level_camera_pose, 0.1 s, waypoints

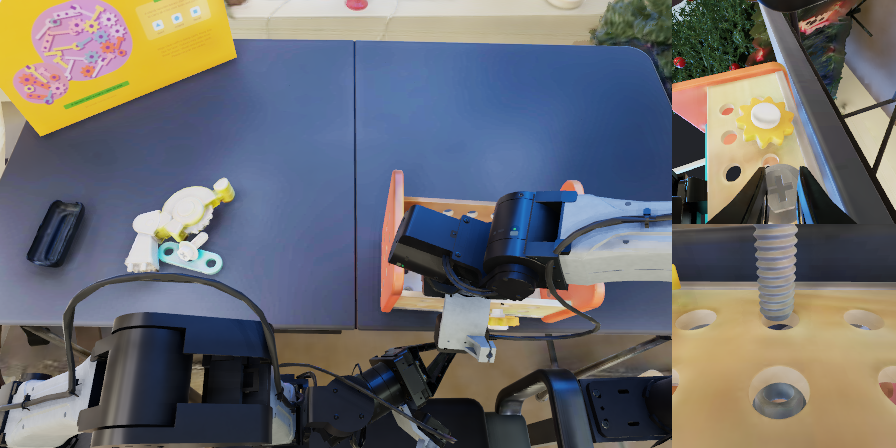R 164 597 253, 2 92 39, -100 1 4, 32. L 155 640 155, 86 9 49, -22 95 21, 20. Camera 670, 1 88 48, 100 -1 0
R541649313502592539400501504032 L539660289586509549478595521020

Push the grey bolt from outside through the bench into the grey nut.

R541650313503592538400501504021 L539658291586509550478595521000
